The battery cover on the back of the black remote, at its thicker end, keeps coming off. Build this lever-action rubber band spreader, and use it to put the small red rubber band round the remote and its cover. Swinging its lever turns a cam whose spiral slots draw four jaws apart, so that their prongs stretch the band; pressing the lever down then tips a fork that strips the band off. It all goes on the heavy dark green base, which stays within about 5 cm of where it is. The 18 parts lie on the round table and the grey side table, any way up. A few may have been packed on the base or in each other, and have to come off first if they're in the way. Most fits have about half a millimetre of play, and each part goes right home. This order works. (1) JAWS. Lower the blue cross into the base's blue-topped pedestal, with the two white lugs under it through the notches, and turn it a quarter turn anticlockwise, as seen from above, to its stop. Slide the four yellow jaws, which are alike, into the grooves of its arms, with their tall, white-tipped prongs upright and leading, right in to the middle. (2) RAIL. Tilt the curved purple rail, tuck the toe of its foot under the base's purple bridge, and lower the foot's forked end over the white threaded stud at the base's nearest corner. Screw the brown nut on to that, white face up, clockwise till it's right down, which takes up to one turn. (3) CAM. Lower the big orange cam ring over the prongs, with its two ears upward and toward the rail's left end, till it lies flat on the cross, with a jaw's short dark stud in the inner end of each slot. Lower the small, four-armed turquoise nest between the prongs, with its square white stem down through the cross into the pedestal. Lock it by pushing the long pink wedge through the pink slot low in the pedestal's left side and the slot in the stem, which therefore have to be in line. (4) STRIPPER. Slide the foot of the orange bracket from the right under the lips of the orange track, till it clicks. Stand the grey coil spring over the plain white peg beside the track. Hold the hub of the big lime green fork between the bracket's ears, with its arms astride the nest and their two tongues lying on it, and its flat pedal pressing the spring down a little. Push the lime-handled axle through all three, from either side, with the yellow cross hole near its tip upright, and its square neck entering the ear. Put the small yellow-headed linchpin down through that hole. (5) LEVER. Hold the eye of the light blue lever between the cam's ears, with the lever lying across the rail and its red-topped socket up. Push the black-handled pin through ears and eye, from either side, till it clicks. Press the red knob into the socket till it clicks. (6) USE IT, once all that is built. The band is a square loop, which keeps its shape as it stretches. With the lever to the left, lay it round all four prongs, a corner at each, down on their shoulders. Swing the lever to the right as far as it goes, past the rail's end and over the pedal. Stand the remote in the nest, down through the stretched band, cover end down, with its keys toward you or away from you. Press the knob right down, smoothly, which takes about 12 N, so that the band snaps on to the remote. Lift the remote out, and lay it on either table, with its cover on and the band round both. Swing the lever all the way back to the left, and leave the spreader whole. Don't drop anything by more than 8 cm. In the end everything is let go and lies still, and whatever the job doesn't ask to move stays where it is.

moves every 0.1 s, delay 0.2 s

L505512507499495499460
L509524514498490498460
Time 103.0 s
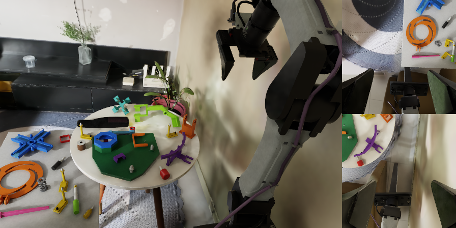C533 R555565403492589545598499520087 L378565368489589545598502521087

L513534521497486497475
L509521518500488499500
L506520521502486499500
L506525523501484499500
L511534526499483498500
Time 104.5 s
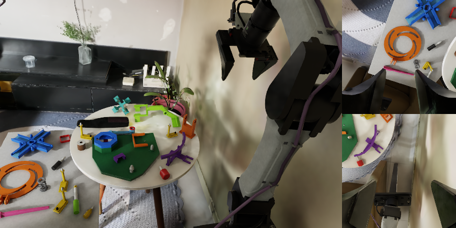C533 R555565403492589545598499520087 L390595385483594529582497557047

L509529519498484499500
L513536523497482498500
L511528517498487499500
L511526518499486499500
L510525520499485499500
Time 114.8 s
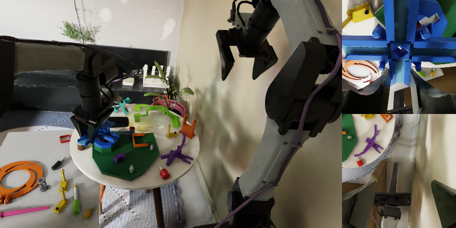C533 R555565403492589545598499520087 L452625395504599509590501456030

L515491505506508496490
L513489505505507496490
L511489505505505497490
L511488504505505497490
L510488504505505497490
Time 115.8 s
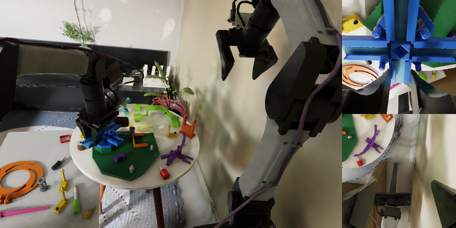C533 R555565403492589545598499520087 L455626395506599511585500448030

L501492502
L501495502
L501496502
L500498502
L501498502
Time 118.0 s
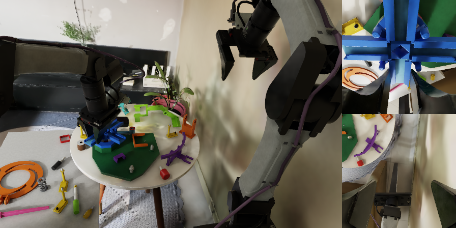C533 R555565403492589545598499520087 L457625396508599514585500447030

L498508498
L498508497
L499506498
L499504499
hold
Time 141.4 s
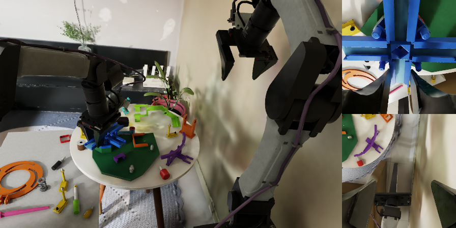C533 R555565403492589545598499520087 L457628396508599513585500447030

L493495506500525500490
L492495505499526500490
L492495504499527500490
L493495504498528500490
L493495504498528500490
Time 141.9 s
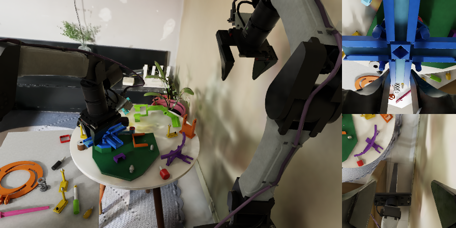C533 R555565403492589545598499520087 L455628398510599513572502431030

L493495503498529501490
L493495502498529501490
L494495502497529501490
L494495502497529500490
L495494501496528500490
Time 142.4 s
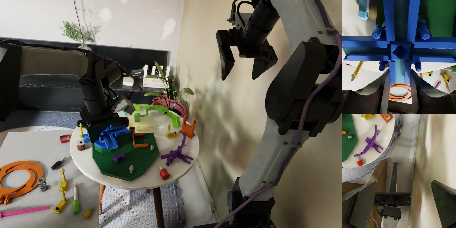C533 R555565403492589545598499520087 L454628402513599510543503410030

L495495500496528500490
L497495499496528500490
L497495498496529500490
L498495498495529500490
L499495497495529500490
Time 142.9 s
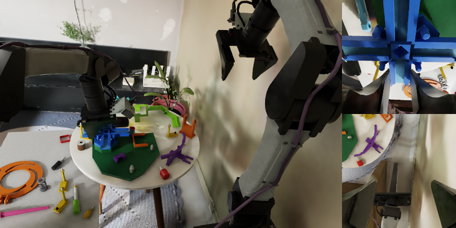C533 R555565403492589545598499520087 L452628406514599506512505401030

L500495497494529500490
L500495496494529500490
L500495497495529500490
L500495498496528500490
L500496499496528500490
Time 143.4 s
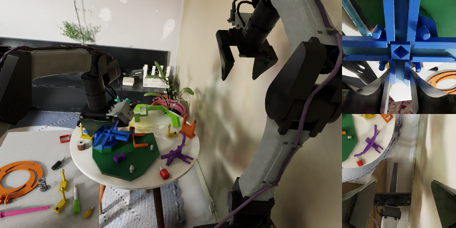C533 R555565403492589545598499520087 L453628409514599500479503402030

L500496501497528500490
L499496500497521500490
L497496499498513500490
L496496498499507500490
L496496498499504501490
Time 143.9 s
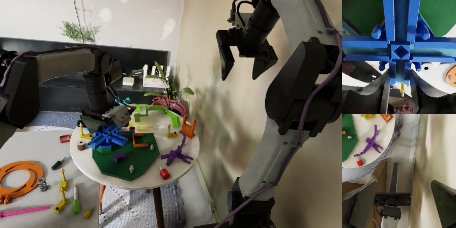C533 R555565403492589545598499520087 L454628410514599493452501413030

L496496498
L496496498
L496496498
L496496497
L498496496
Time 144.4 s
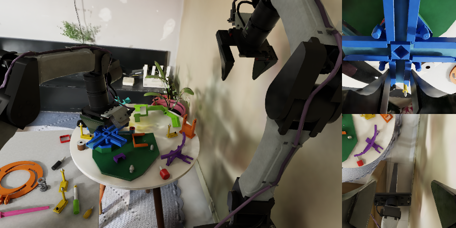C533 R555565403492589545598499520087 L454628411513599493447501415030

L501496495
L502497496
L502498498
L502498498
L503498499
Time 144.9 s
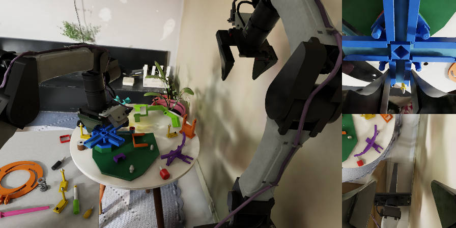C533 R555565403492589545598499520087 L453628410512599492447499415030

L502498499
L502498500
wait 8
L502500499
L504501499
L504501499
L503501499
L503501499
L503501499
L503501499
L503501499
L503501499
L503501499
L503501499
L503501499
L502501500
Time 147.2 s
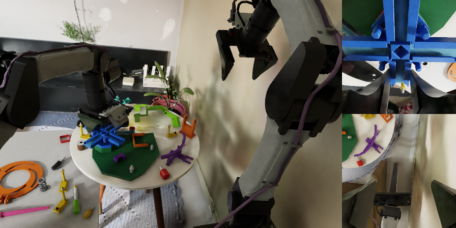C533 R555565403492589545598499520087 L453627410512599492448499415030

hold
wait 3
L501501500
hold
hold
hold
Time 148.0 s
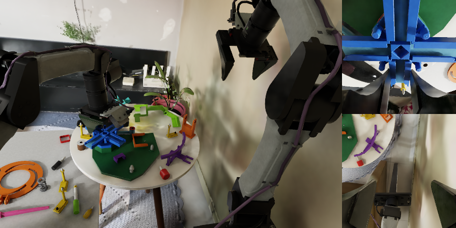C533 R555565403492589545598499520087 L453628410512599492448499415030

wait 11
L500501500
L500502500
L500503500
L500503501
L500505501
L499506500
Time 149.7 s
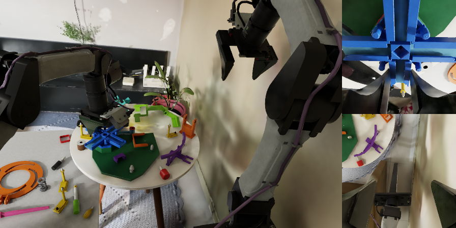C533 R555565403492589545598499520087 L454629410512599491448499415030

L500505500
L500502500
L499502500
L499502500
L499502500
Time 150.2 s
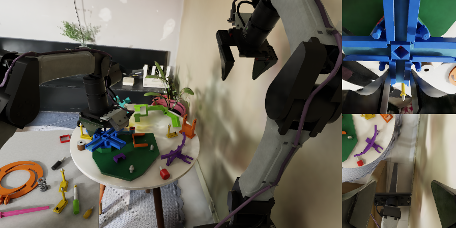C533 R555565403492589545598499520087 L454630410513599492448499415030

L499502500
L499502500
L499502500
L499502500
L500502500
L500502500
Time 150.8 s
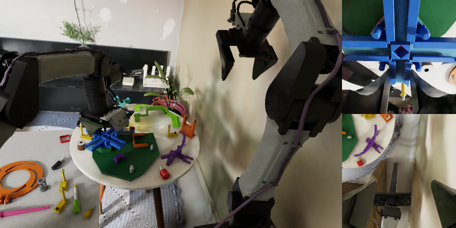C533 R555565403492589545598499520087 L454630410513599492448500415030

L500502500
L500502500
hold
L498501498500492500490
L497501496500484500490
L496501493500478500490
L496501492499474500490
L496501491499472500490
L497501491499471500490
L497501491499471501490
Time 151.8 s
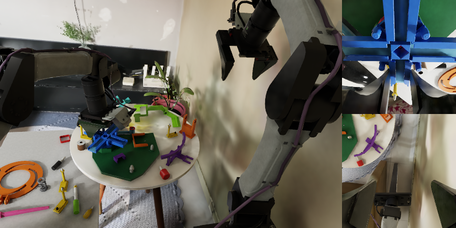C533 R555565403492589545598499520087 L453630408514599495462501408030

L498501491499470501490
L498501491499470501490
L499501491499470501490
L499501491500470501490
L500501491500470501490
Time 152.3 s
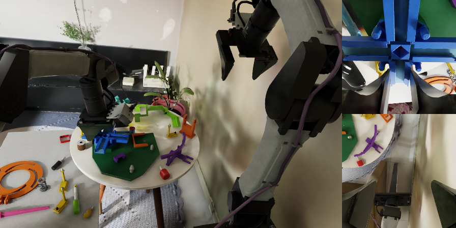C533 R555565403492589545598499520087 L452630405516599500498500400030

L500501492500470502490
L501501492499470502490
L501501492500470502490
L502501492500470502490
L502501493500470502490
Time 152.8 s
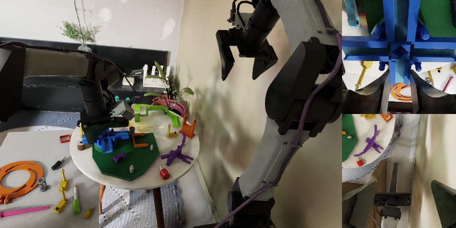C533 R555565403492589545598499520087 L453630401514599504531500405030

L503501493500470502490
L503501494501470502490
L503501494501470502490
L504501494500470501490
L504501495500470502490
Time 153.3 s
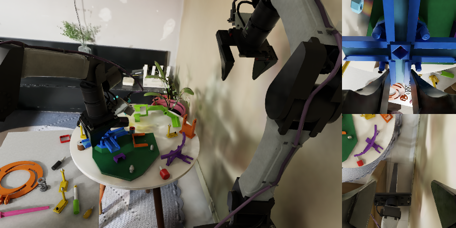C533 R555565403492589545598499520087 L454630398511599509561500421030

L504501495501470502490
L504501496501469502490
L502501498501477502490
L501501499501485502490
L499501500501492502490
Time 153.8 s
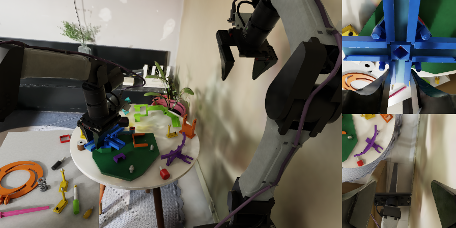C533 R555565403492589545598499520087 L457630396508599512584500445030

L499501500501493501490
L499501500500493501490
L499501500500495501490
L499500500500498501490
L500500500500498500518
L500500500500498500518
L500501500500498500517
L500498503
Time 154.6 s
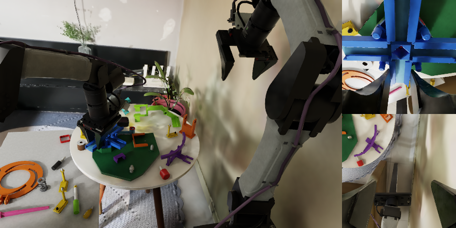C533 R555565403492589545598499520087 L457630396507599512586501449030

L500498504501504500500
L500497504501505500500
L500498504501504500500
L500497504501504500500
L500497504501503500500
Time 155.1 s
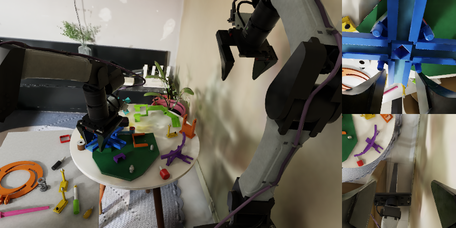C533 R555565403492589545598499520087 L457631395506599511589500454047

L500497504
L500498502
hold
L499502499
L499502499
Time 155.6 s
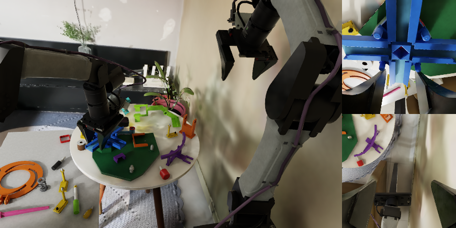C533 R555565403492589545598499520087 L457630396507599513587500451047

L499502499
L499502499
L499502499
L499502499
L499502499
L499501499
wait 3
R492512504504503500460 L499491498
R483523508509505500460 L499481497500501500500
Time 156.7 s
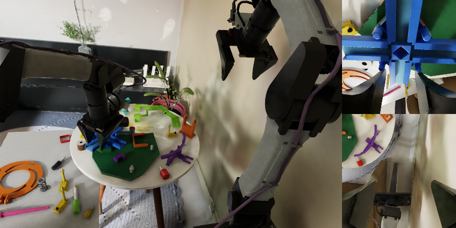C533 R555565403492589545598499520087 L457630396506599512587500451047

R477530511513507500460 L499473496500502499500
R476524519519510501476 L488469492502498499500
R478520526522513501483 L476467487504495499500
R478520529523514501495 L467463483505492499500
R478521530523514502500 L461459483507489498500
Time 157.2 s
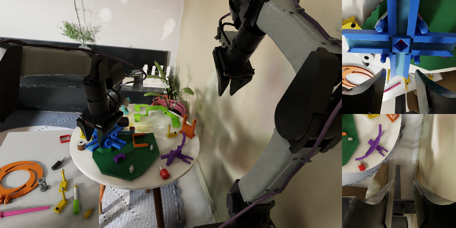C533 R548577401493588546598498520030 L457627396506599511587500451047

R478520530523514502500 L459461485509487498500
R478518530524515503500 L459467482508485499500
R485506526520513503500 L472477488507489500500
R485506525520513503500 L473478490508489499500
R484507525521513504500 L470477488508488499500
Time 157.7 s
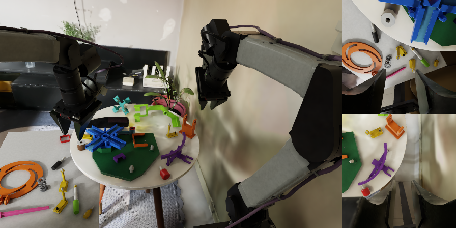C533 R538593406500579561599493509025 L443615388506599516592501461047

R479518522521513503500 L462474484508486499500
R485510519518511503500 L471475491509488499500
R485508522519512504500 L471475490509488499500
R483513524520513504500 L470478486508488500500
R478524522519513503500 L462477481507486500500
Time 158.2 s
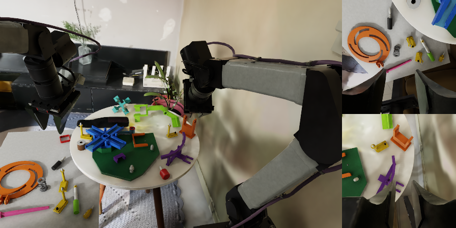C533 R531602409505570571600492501025 L432608385504597522596502473047

R484516519515511502500 L470480486507488500500
R484512521517512504500 L470479484507489500500
R483511522520513505500 L469480482506488500500
R478523519520513504500 L462478478506486500500
R485516514516511503500 L470481482505489500500
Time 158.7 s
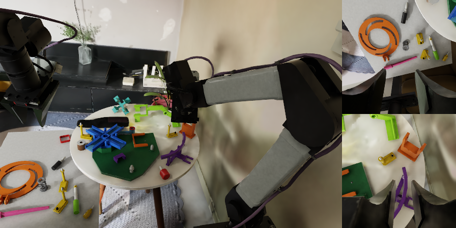C533 R525611414512559580599492491025 L422601381502596529599503485047

R485512516518512504500 L472481481506490500500
R484510518520513505500 L471482480505489500500
R481520516519512504500 L466480478506488500500
R487517511515510503500 L473482482505490500500
R495501509513509505500 L479485483505493500500
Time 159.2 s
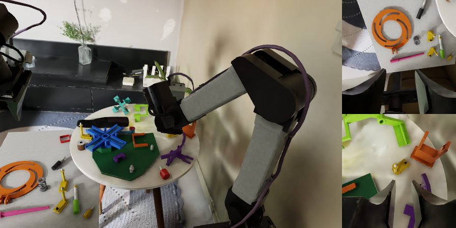C533 R516623419519546587598493482025 L409593376497594534600502501047

R500490508511507505500 L483487486504494500500
R502490505509506504500 L482486487505494500500
R502494502506505502500 L484485489506496500500
R503496501504504501500 L488485491506497500500
R503498500504504501500 L490486493506498500500
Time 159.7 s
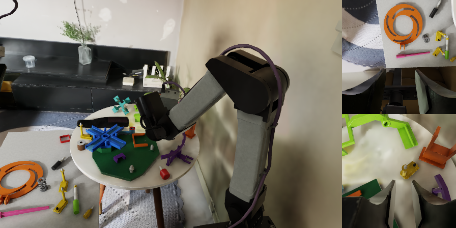C533 R513626421523538589597497476025 L400589371493593535599502513047

R502499500503503501500 L492486494506499500500
R502501499 L493485495507499500500
R502502499 L494484496508499500500
R501502499 L494483496508499500500
L496484498508500500500
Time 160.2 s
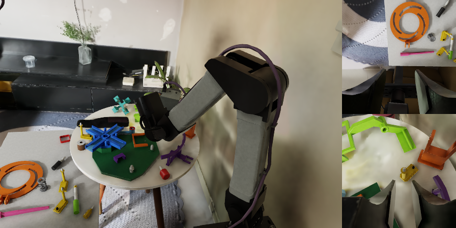C533 R514625421525535590596500473025 L395588369491593534598503518047

L498486499507500500500
L500487500507501499500
L501488500507501499500
L501488500507501499500
L501488500507501500500
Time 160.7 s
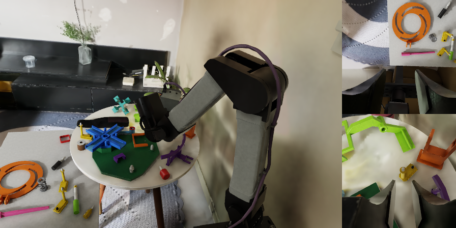C533 R514626421526535590596500472025 L394587368491593535598503519047

L501490500506501500500
L500494502504501500500
L500498503
L499500504
L499500504
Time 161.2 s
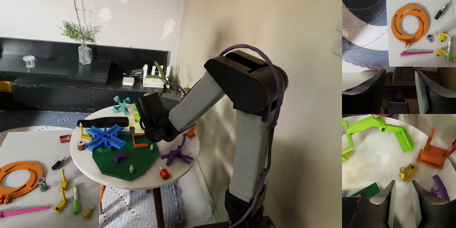C533 R514626421526535590596500472025 L394584367492591540598501519047

L499500504
L499500504
L499500504
L499500503
hold
hold
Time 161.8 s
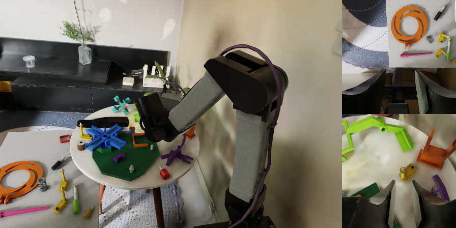C533 R514626421526535590596500472025 L394584368492591541598501518047

hold
hold
hold
hold
hold
hold
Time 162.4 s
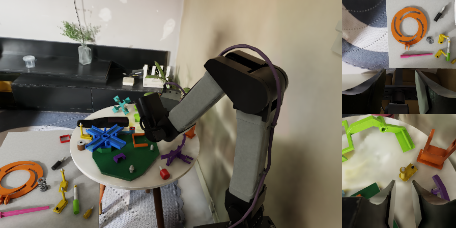C533 R514626421526535590596500472025 L394584368492591541598501518047

hold
R501506505
R503511508
R504513511
R502506511
R503502513503500502500
R502501512503500502500
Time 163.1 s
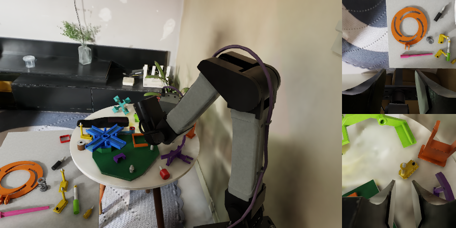C533 R514630421526537589596497473025 L394584368492591541598501518047

R503502512503500502500
R503502512
R503502512503500502500
R503502511
R503500509
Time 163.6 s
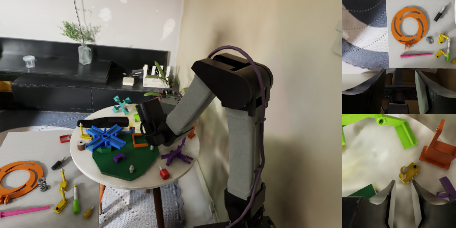C533 R514633424526537589596498473025 L394584368492591541598501518047

R502497508
R502495507
R503496506
R503496506
R503496506
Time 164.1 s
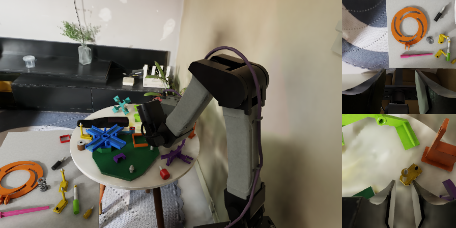C533 R514634425525536590596499474025 L394584368492591541598501518047

R503497504
R502499502
hold
hold
R500500500500500500475
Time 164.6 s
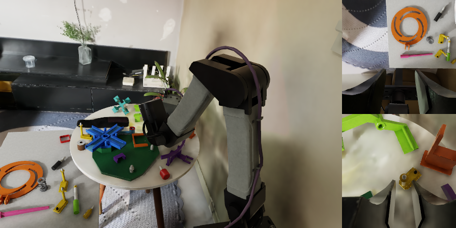C533 R515633426525535590596500473025 L394584368492591541598501518047

R500500500499500499475
R500501500499500499488
R500501500499500499495
R500500500499500499495
R500501500499500499495
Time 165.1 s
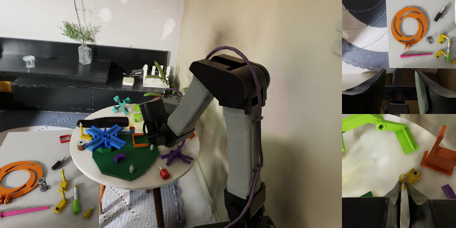C533 R515633426525535590596500474006 L394584368492591541598501518047

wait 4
R498485499
R495469499500498499495
R481466498501493500495
R465464499503489502495
R453469500503485502495
R459478498502486502495
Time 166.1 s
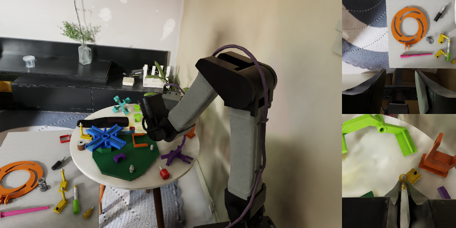C533 R514629427524536590597497475006 L394584368492591541598501518047

R459479497502486501495
R457480495503485501495
R449477495504483502495
R457480495503486502495
R457481494504486502495
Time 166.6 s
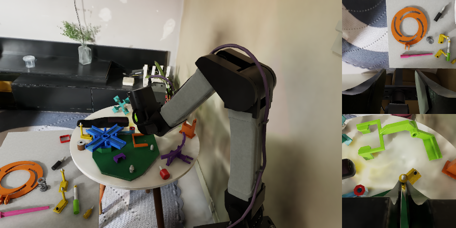C533 R502624427511536593599496490006 L394584368492591541598501518047

R457482493504486502495
R455483491503485501495
R456482492504486502495
R468484495503490503495
R473489494503492503495
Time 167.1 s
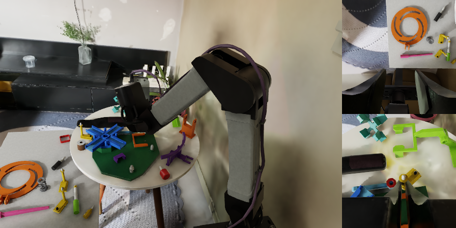C533 R487620425495535594600495507006 L394584368492591541598501518047

R475491494503492503495
R474491494503492503495
R474489495504492504495
R475486496504493505495
R476486496505494506495
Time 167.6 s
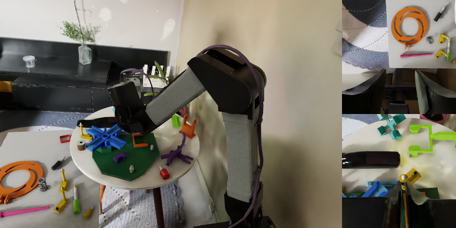C533 R480619423487535593598493517006 L394584368492591541598501518047

R475484497505494507495
R475484497505494507495
R476483498505495507495
R479483499505496507495
R482483499505497507495
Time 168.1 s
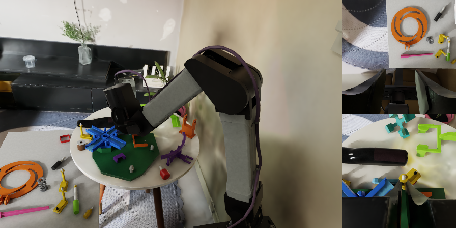C533 R476620421483536592597491522006 L394584368492591541598501518047

R484484500504497507495
R484484500504497508495
R484484500504497508495
R486485500504498507495
R490488500503499505495
